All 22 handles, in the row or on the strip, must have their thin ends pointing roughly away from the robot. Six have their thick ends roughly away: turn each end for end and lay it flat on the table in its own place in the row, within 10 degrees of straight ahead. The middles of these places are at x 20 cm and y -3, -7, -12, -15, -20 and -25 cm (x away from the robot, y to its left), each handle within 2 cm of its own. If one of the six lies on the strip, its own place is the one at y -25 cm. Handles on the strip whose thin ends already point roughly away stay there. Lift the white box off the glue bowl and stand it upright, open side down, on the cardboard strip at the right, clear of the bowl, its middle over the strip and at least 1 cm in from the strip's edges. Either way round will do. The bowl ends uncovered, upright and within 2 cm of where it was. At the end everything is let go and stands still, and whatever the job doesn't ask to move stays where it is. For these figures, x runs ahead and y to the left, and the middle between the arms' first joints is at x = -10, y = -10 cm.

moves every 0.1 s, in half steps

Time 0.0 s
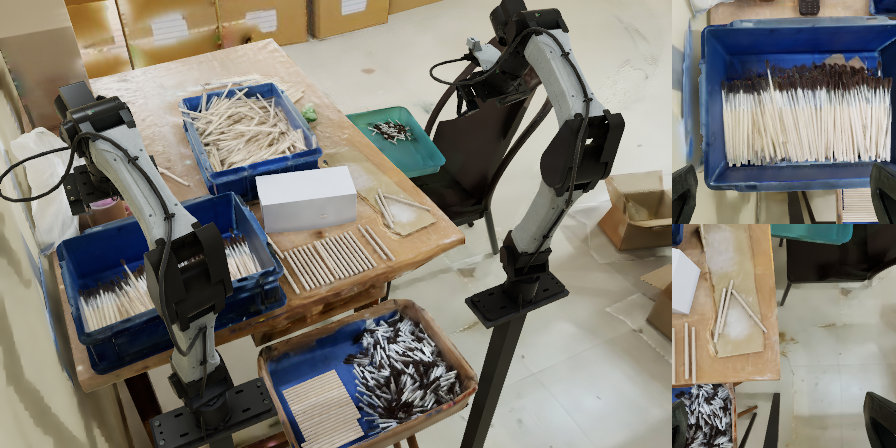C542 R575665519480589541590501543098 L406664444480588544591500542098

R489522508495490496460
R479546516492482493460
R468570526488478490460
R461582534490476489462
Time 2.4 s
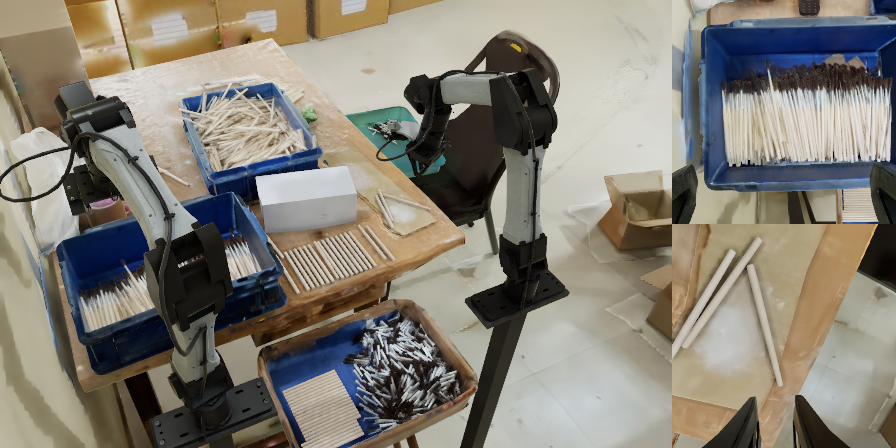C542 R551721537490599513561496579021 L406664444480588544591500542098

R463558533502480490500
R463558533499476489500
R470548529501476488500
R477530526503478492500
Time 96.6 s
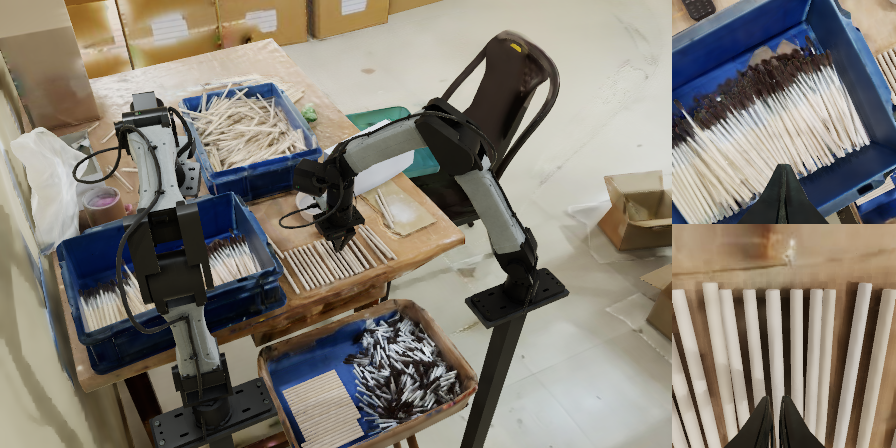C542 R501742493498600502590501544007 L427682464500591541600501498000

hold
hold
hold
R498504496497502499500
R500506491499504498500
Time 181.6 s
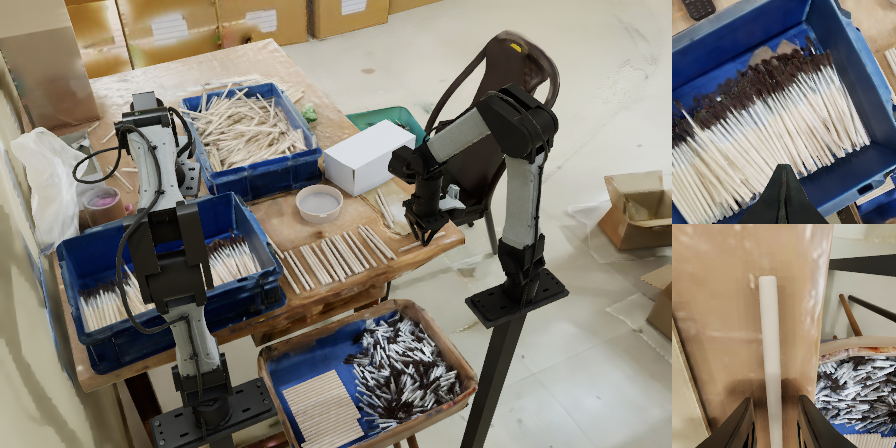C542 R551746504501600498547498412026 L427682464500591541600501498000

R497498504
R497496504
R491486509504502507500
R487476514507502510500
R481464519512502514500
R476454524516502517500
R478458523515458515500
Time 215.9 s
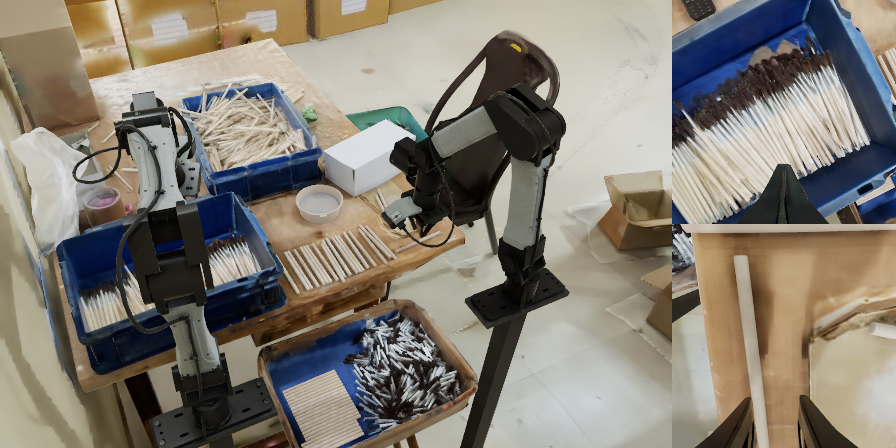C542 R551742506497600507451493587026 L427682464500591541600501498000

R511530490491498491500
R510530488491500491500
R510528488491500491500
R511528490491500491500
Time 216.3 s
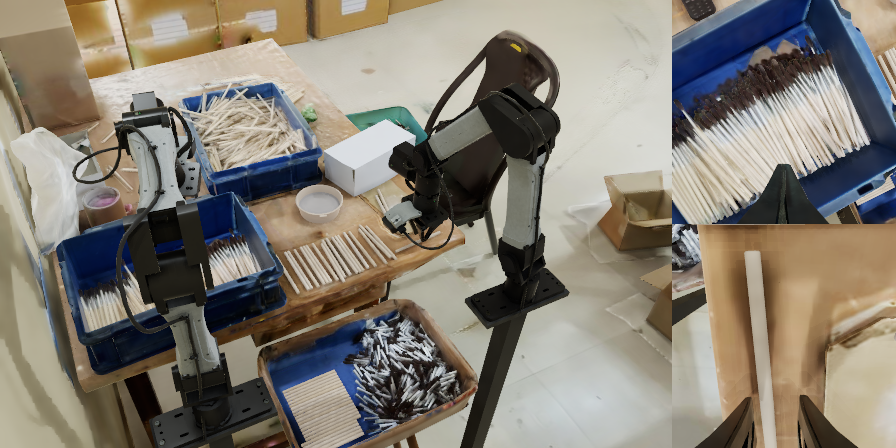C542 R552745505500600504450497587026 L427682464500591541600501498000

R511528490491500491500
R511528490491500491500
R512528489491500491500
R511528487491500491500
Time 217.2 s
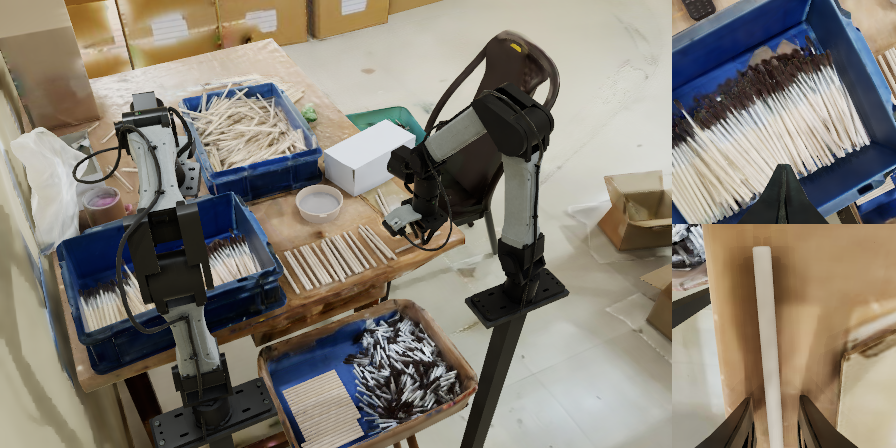C542 R552746505502600501450501587026 L427682464500591541600501498000

R500500500500500500474
R500500500500500500474
R498500501500500500490
hold
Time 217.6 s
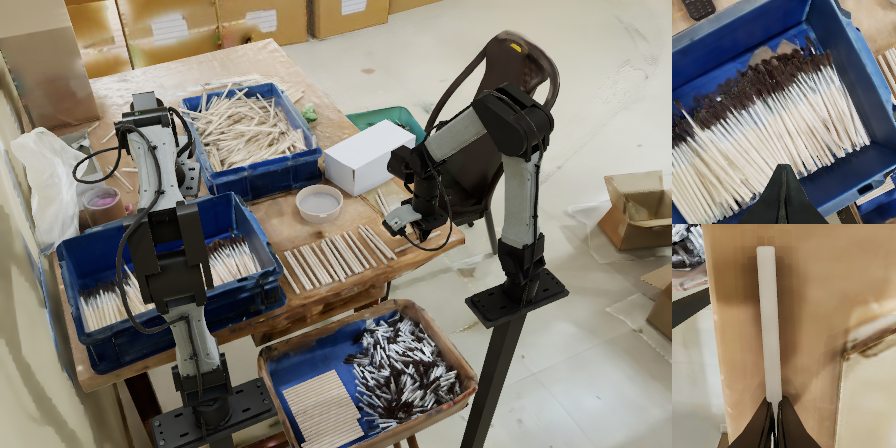C542 R552746505502600501450501587005 L427682464500591541600501498000

hold
hold
R493478508508500507496
R486456516515500512496
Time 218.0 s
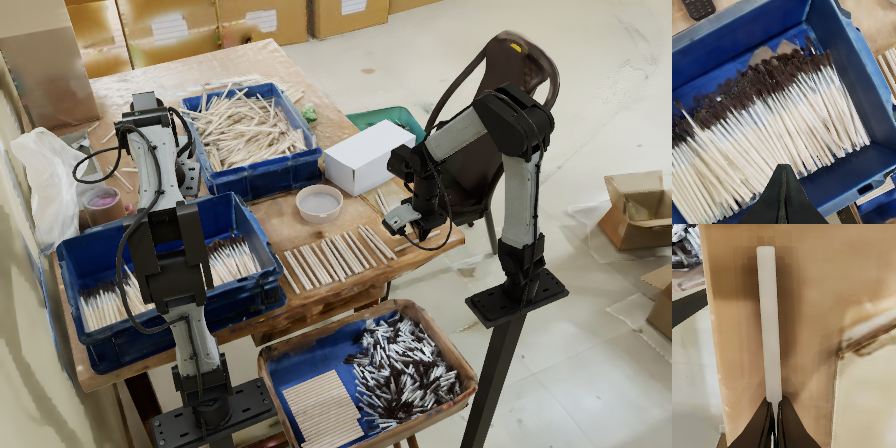C542 R552745506501600502450499587005 L427682464500591541600501498000

R479430525524500519496
R477418526526500523496
R471446509514516513496
R464476492500530504496
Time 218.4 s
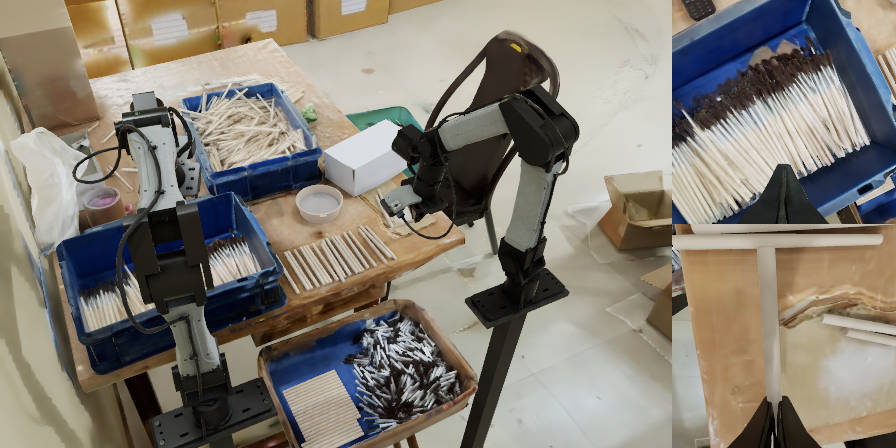C542 R547733509490599514454483587005 L427682464500591541600501498000

R444500475489544497496
R434512465485552492496
R429518460482558491496
R432516461482562491496
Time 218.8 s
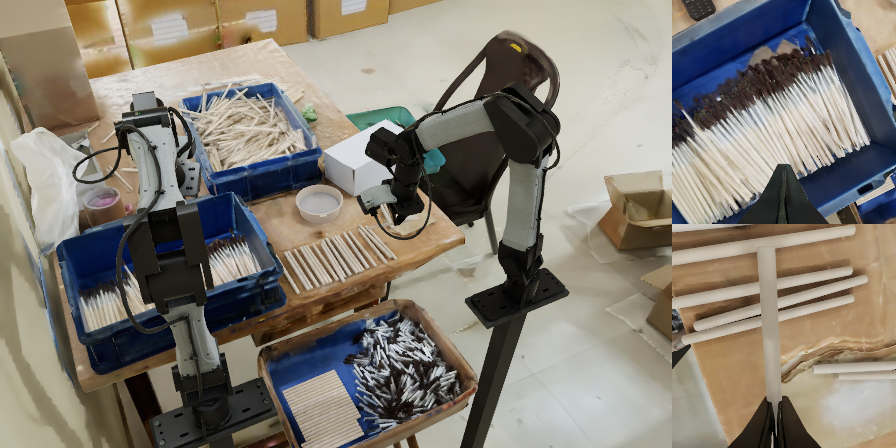C542 R535732504493599510471489595005 L427682464500591541600501498000

R433514463483564493496
R430514462483564493496
R430514458482564496496
R428516454480564497496
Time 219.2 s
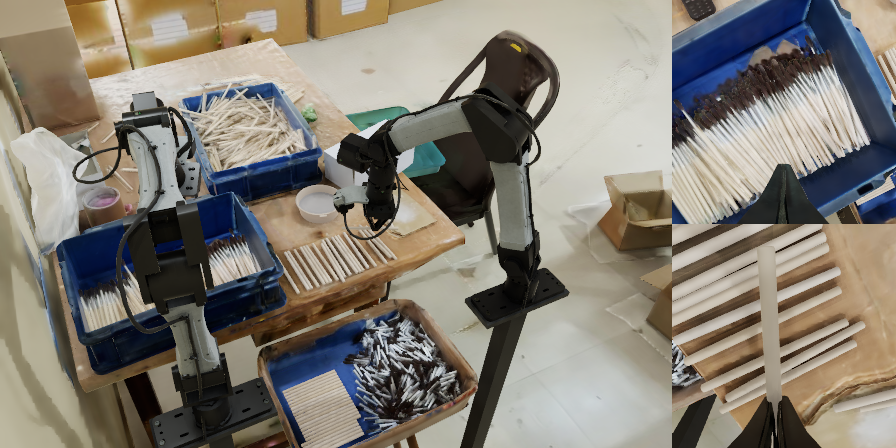C542 R521732499495600505497495600005 L427682464500591541600501498000

R428516454480564497496
R425518456480564497496
R424518454481562499496
R424518454481562499496
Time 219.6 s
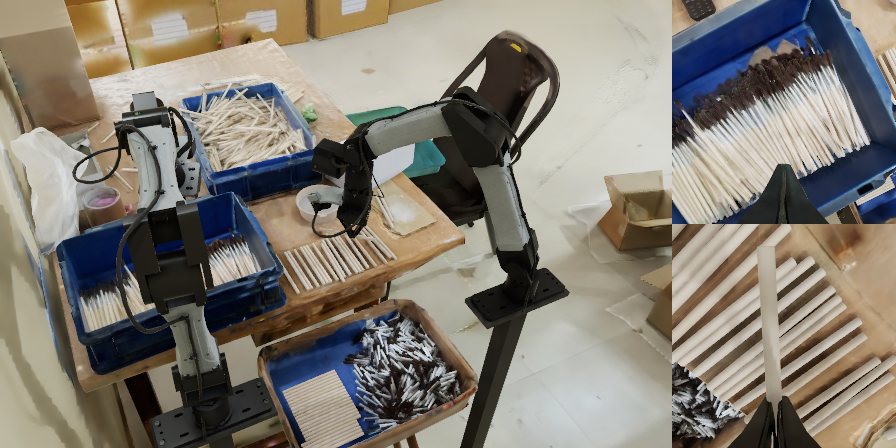C542 R508732493494600499524503597005 L427682464500591541600501498000

R424518454480562501496
R420518456480562501496
R421520458481562503496
R420522456483562502496
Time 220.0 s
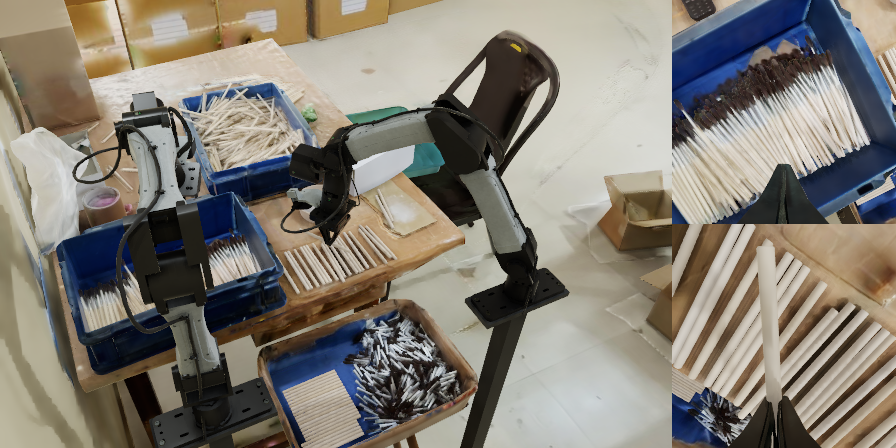C542 R494732487489599493549511586005 L427682464500591541600501498000

R420522456484560504496
R417522458485560506496
R417522462486560507496
R421522470489558508496
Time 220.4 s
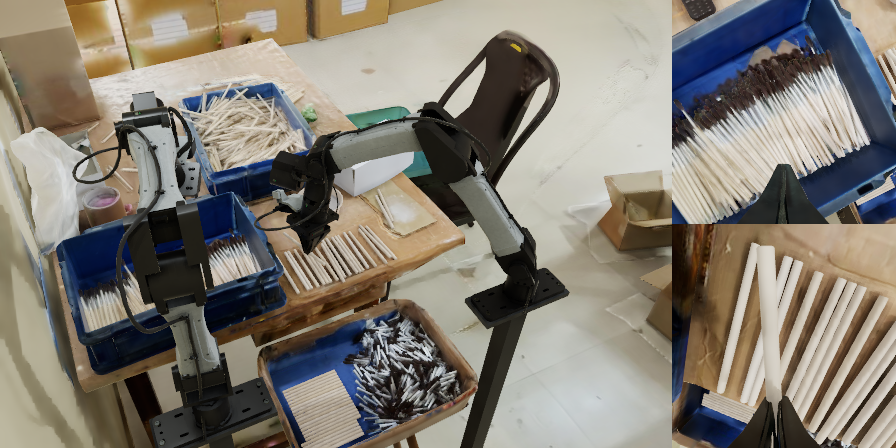C542 R482732480483598491570519569005 L427682464500591541600501498000

R440522480492546506496
R450522486493546508496
R453522488493550508496
R462522493495538507496
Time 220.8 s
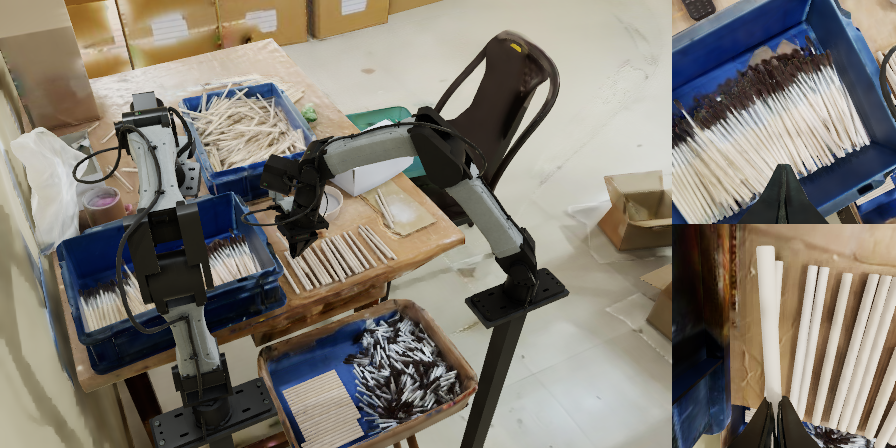C542 R476732477477597491582524552005 L427682464500591541600501498000

R473534496499526503496
R484544499499514498496
R492552502500508496496
R494552501501504493496
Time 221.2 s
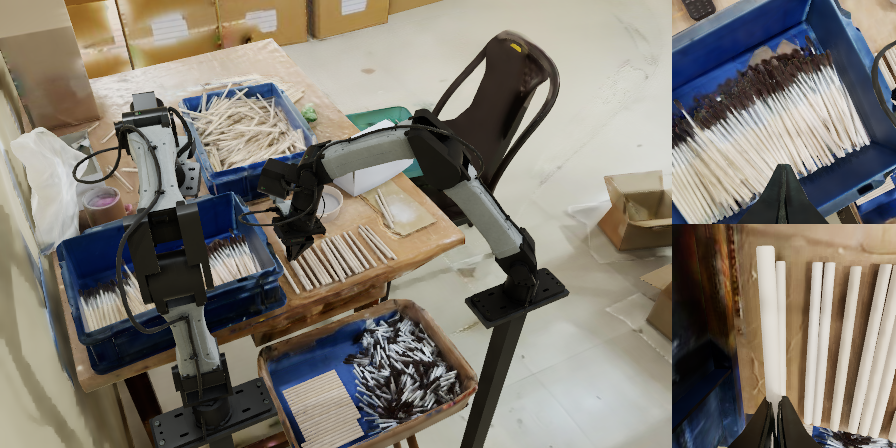C542 R474734477477597491586525545005 L427682464500591541600501498000

R496548502502504495496
R496546502502502495496
R496542500
R496544502502502495496
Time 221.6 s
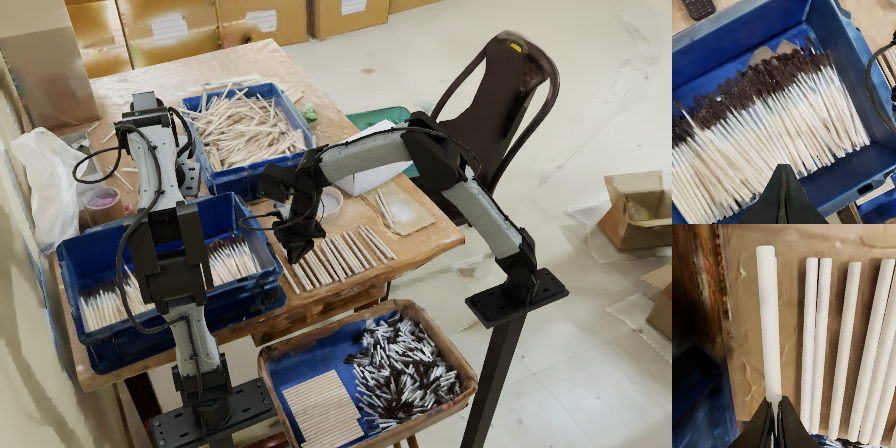C542 R475736477479597490586523545005 L427682464500591541600501498000

R496542502
R496538502
R494532501
R494526501
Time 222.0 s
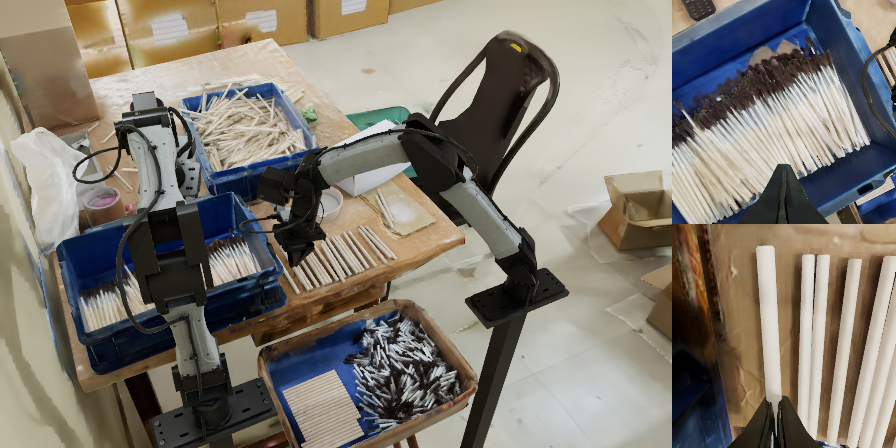C542 R475738477480597490587522545005 L427682464500591541600501498000

R494526501
R494526501
R494526501
R494526501
R494526501
R494524501
R494516501
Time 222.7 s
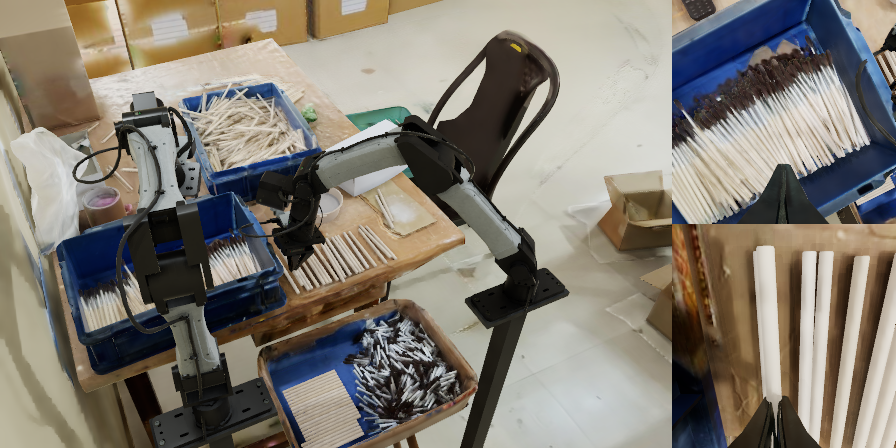C542 R475741476481598490587522544005 L427682464500591541600501498000

R496506505
R496498505
R496498505
R497498504
R498498505
R498498505
R498498505
R498498505
R498498505
R498498505
R498498505
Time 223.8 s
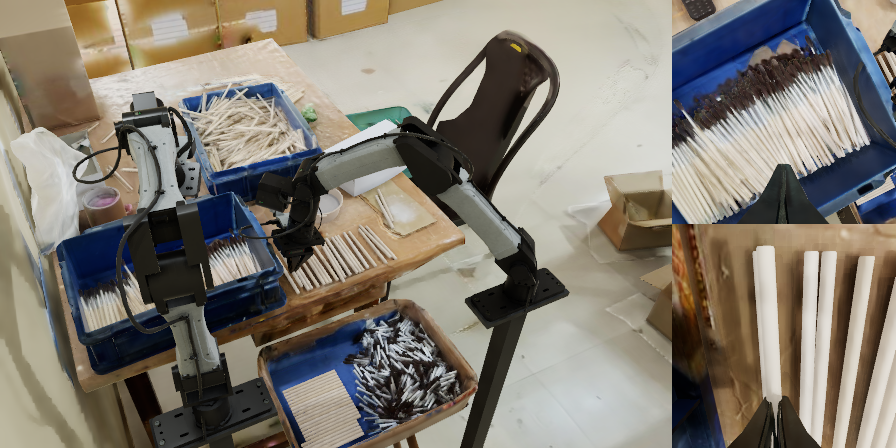C542 R475742476481598490587522544005 L427682464500591541600501498000

R497498504
R497498504
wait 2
R500502500
R502508499499500498496
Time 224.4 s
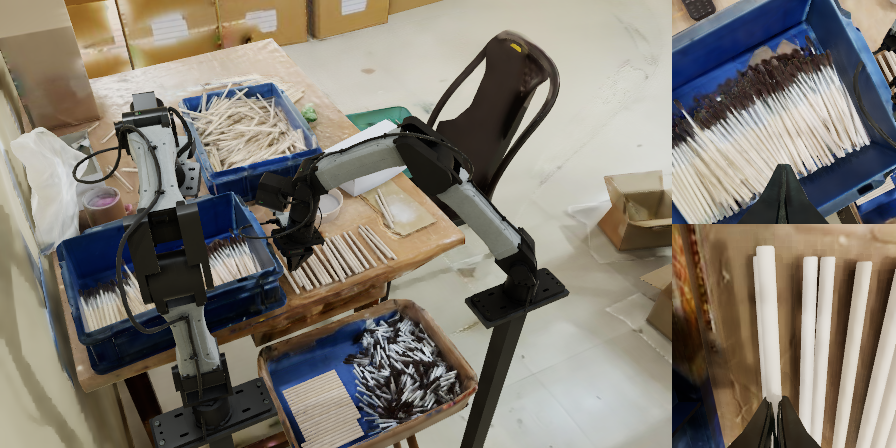C542 R474741477481598491587522544005 L427682464500591541600501498000

R504514498
R507518496500500496496
R508522498499500494496
R510524497499500494496
